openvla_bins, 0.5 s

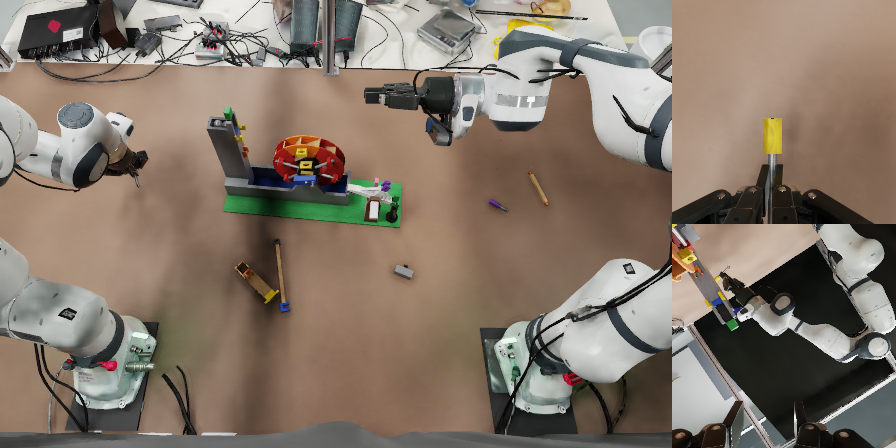R 72 -269 852, -100 0 -1, 1 51 -86, 43. L -597 -153 1199, -13 22 97, 90 -38 21, 7. Camera 1092, 2 -44 -90

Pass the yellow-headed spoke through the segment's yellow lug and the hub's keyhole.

128 128 128 128 128 128 123 154 114 93 124 148 140 0
